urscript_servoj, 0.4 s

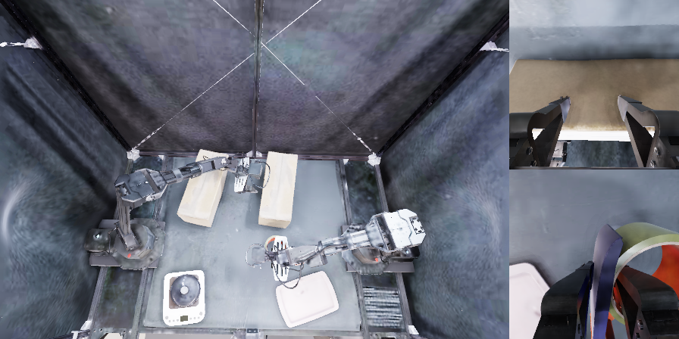R joints 11 7 25 -7 47 18, -57 -85 70, 5 19 -98, 100 -3 4, 15. L joints 39 23 7 -48 40 79, 246 -10 101, -11 -65 -75, 99 -15 -1, 58. Camera -176 11 1143, 43 -1 -90, 2 -100 2
servoj([0.1904, 0.1253, 0.4423, -0.1241, 0.8138, 0.3139]) # right
rq_move(191) # right
servoj([0.6750, 0.4019, 0.1157, -0.8458, 0.6976, 1.3732]) # left
rq_move(6) # left

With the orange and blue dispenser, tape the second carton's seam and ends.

servoj([0.1990, 0.1796, 0.4040, -0.1132, 0.7941, 0.3260]) # right
rq_move(255) # right
rq_move(1) # left
